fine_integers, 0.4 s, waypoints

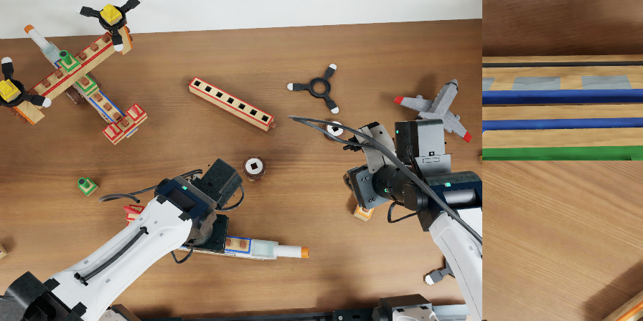R 268 -205 179, 42 21 -88, 37 -93 -5, 55. L 178 101 95, -1 2 -100, -17 -99 -2, 64. Camera 30 27 893, 36 -1 -93, -5 -100 -1
26779,-20492,17930,-28734,-5317,-6972,5456,17849,10138,9537,-31136,2642,245,6352

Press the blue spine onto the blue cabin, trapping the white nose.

26778,-20491,17938,-28732,-5320,-6980,5546,17012,10961,8229,-30889,2555,830,2351
